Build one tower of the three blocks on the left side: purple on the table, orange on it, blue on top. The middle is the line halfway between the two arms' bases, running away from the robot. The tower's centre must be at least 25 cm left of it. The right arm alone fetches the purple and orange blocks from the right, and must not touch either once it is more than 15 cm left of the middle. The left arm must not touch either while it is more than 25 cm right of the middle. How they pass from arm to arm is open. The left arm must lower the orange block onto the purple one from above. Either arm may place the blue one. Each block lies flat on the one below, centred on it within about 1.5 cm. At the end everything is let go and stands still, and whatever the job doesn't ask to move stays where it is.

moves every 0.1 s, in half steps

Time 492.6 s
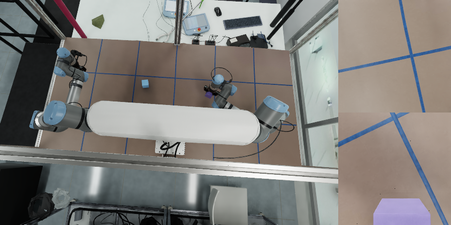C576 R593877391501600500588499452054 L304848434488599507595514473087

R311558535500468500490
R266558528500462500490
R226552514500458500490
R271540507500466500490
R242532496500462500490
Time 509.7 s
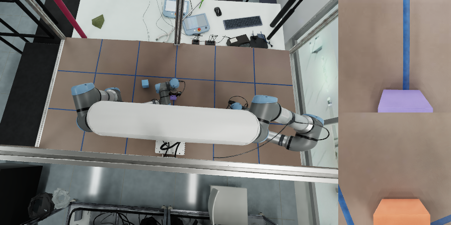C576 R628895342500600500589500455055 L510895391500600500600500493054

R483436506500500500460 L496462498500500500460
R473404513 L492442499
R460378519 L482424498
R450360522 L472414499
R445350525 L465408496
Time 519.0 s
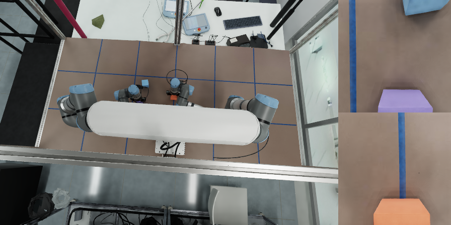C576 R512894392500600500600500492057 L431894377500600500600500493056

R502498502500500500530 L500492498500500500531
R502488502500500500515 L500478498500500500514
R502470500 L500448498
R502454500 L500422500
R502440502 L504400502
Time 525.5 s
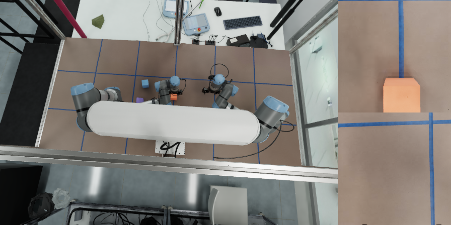C576 R589864386500600500600500492087 L511880389500600500600500492087

L506500499
hold
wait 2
L498522502
L493564511
L490584515
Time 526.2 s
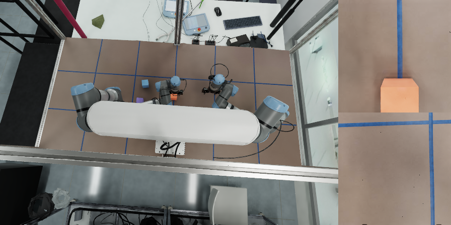C576 R589864386500600500600500492087 L512883390500600500600500492087

L490576515
L489556511
L493532507
L494516503
L496508500
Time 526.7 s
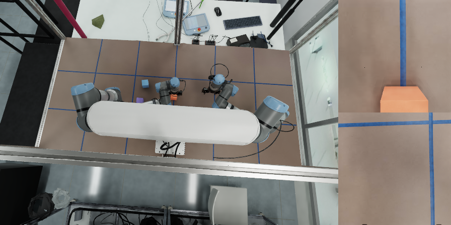C576 R589864386500600500600500492087 L511890391500600500600500492087

L496506500
L496504500
hold
hold
hold
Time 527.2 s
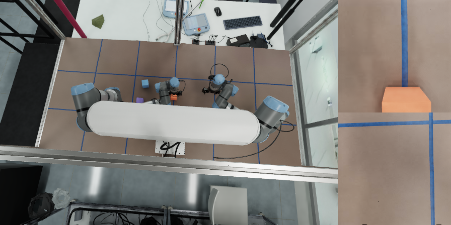C576 R589864386500600500600500492087 L510891391500600500600500492087

hold
L502510500
L502522500
L502526500
L502524500500498500460
L500520500500498500460
L500514500500498500460
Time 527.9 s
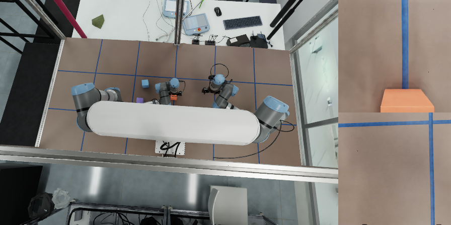C576 R589864386500600500600500492087 L511894391500600500600500493081

L500510500
L500506500500500500460
L500504500500500500460
L500486500500500500460
L500468500500500500460
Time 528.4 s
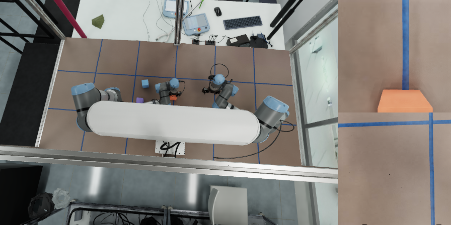C576 R589864386500600500600500492087 L511895391500600500600500493054

L483428496500500500460
L467390494
L449360494
L436342489
L428332488
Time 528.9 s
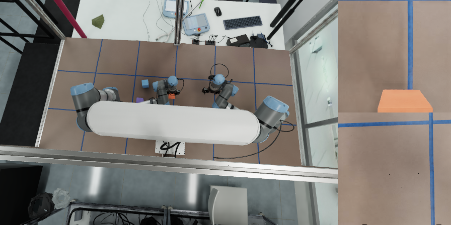C576 R589864386500600500600500492087 L506879390500600500600500493054

L443368491
L439366491
L457404493
L469432496
L482460498
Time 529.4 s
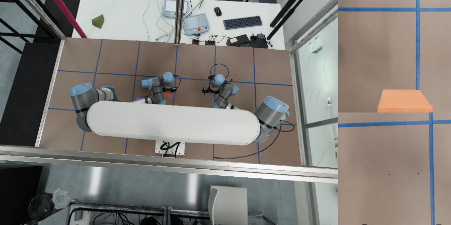C576 R589864386500600500600500492087 L498863389500600500600500493054

L490478499
L494488501
L498494500
hold
hold
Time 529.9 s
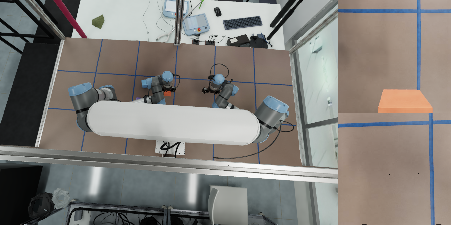C576 R589864386500600500600500492087 L497860389500600500600500493054

hold
hold
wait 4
L490506499
L461520497
L417538494
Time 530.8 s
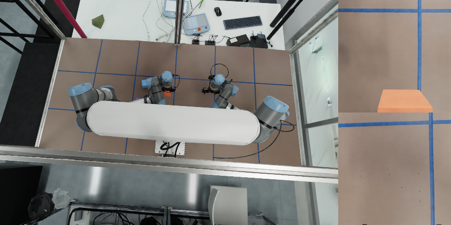C576 R589864386500600500600500492087 L496861389500600500600500493054

L364556488
L314568480
L273568473
L246560464
L299540467
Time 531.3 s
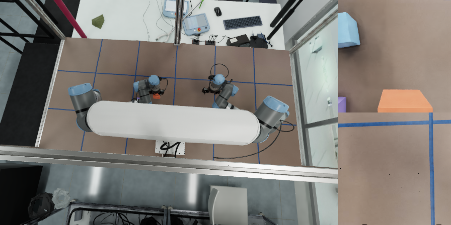C576 R589864386500600500600500492087 L469871386500600500600500493054

L298524462
L306510457500502500490
L307498452
L325490452
L364486460
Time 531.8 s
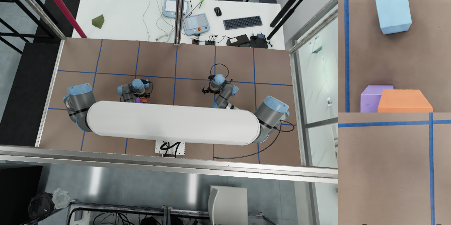C576 R589864386500600500600500492087 L440874380500600500600500493054

L410488472
L448490484
L473494491
L485494496
L494496499
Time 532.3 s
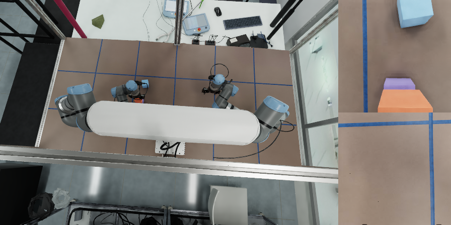C576 R589864386500600500600500492087 L431873377500600500600500492054

L496496500
hold
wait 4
L502514500
L502526500
L500530500
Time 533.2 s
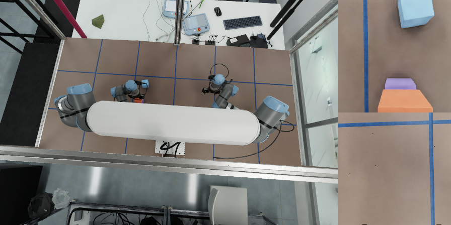C576 R589864386500600500600500492087 L431873377500600500600500492054

L502536498
L500538500
L500532498
L500526500
L500518498500500500533
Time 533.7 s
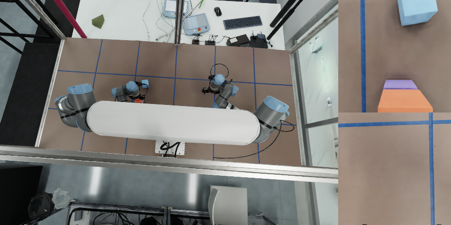C576 R589864386500600500600500492087 L431877377500600500600500492054

L498514500500500502533
L498510500500500502533
L498508500500500502533
L500492500500500500531
L500478498500500500514
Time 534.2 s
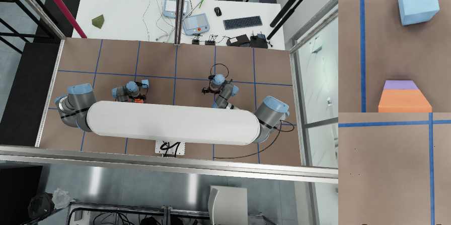C576 R589864386500600500600500492087 L431878377500600500600500492088

L500448498
L500420500
L501398506
L503382512
L507374525
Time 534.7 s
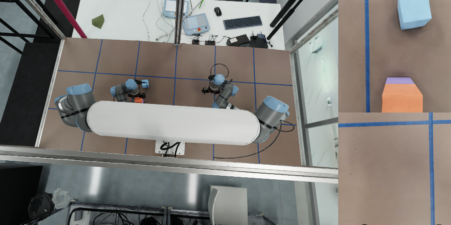C576 R589864386500600500600500492087 L431867378500600500600500492087

L510370535
L510400531
L507430523
L504460514
L501478506
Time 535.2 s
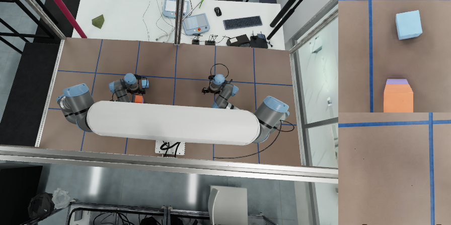C576 R589864386500600500600500492087 L432854382500600500600500492087

L500490502
L500494500
hold
hold
hold
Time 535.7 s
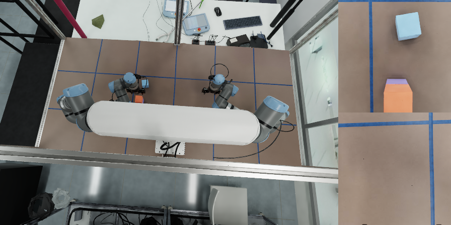C576 R589864386500600500600500492087 L432852382500600500600500492087

L500504500
L500504500
L500504500
L500504500
L500504500
hold
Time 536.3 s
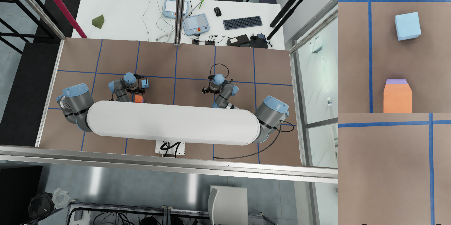C576 R589864386500600500600500492087 L432852382500600500600500492087

hold
hold
L503508510
L514532537502496500500
L527564577502490500500
L541596622502484500500
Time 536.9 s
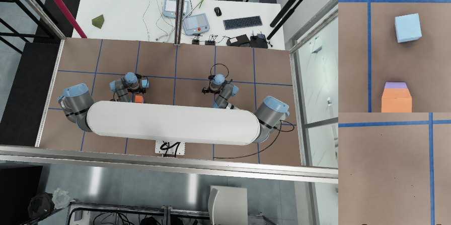C576 R589864386500600500600500492087 L434857385500600500600500494087

L547620660500480500500
L550630681500476500500
L546626688500476500500
L539610673500478500500
L528584638500482498500
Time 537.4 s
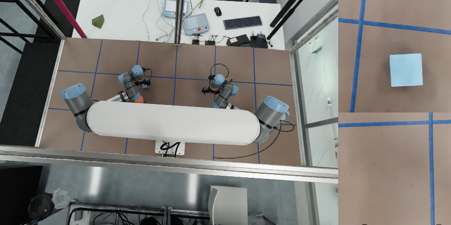C576 R589864386500600500600500492087 L440875411499600500600501505087

L517554595500488498500
L511530557500492498500
L506512530
L502504516
L501500508
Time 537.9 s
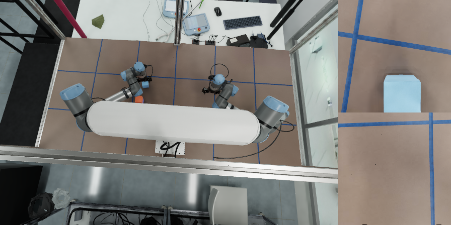C576 R589864386500600500600500492087 L442881419500600500600500509087

L500498504
L500496502
L500496502
L500498500
L499520506
L496562517
L492584521
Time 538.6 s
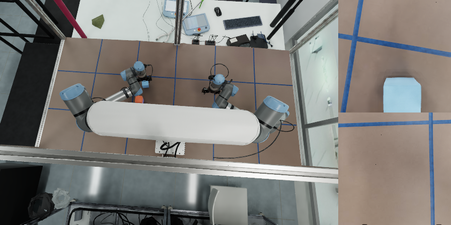C576 R589864386500600500600500492087 L442883421500600500600500510087

L494576517
L495556511
L498534504
L500518500
L500510498
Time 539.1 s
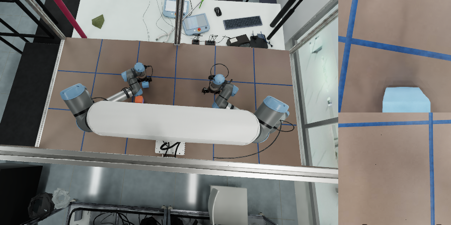C576 R589864386500600500600500492087 L441891423501600500600500510087

hold
hold
L500494498
L500494500
L500494500
L500496500
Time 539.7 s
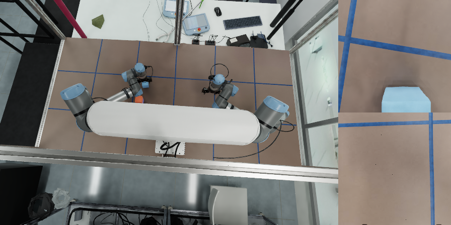C576 R589864386500600500600500492087 L441891423500600500600500509087

hold
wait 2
L498512502
L498524502
L500528500
L500528500500498500460
